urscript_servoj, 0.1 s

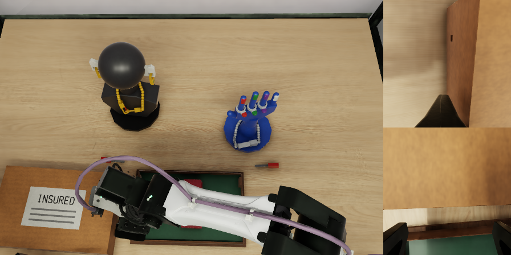R joints 69 117 82 -33 -6 -13, 155 138 53, 5 39 -92, 99 -12 0, 78. L joints 50 93 55 -60 15 54, 183 452 58, 11 -26 -96, -9 -96 25, 0. Camera 6 -1 871, 40 -1 -92, -1 -100 1
servoj([1.1999, 2.0414, 1.4367, -0.5732, -0.1033, -0.2299]) # right
rq_move(39) # right
servoj([0.8679, 1.6148, 0.9592, -1.0441, 0.2609, 0.9376]) # left
rq_move(255) # left

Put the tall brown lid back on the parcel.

servoj([1.2003, 2.0519, 1.4455, -0.5593, -0.1247, -0.2422]) # right
rq_move(37) # right
